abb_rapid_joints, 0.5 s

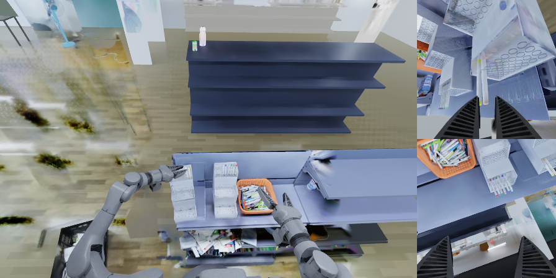R joints -112 -56 125 -166 -3 21 66, 347 -260 547, 93 3 -36, 10 94 32, 119. L joints 16 73 19 -114 112 -48 28, 614 160 367, 57 -66 -50, 76 65 2, 27. Camera -58 57 1309, 70 -5 -71, -5 -100 2
T_ROB_R: MoveAbsJ [-111.7,-55.6,125.3,-166.4,-3.0,21.5,65.5], vmax, fine, tool0;
T_ROB_R: g_MoveTo 118.6;
T_ROB_L: MoveAbsJ [15.5,73.3,18.5,-113.5,111.7,-48.0,28.0], vmax, fine, tool0;
T_ROB_L: g_MoveTo 26.9;

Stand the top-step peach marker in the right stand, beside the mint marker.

T_ROB_L: MoveAbsJ [15.8,70.9,19.5,-113.0,113.4,-48.2,27.9], vmax, fine, tool0;
T_ROB_L: g_MoveTo 19.8;
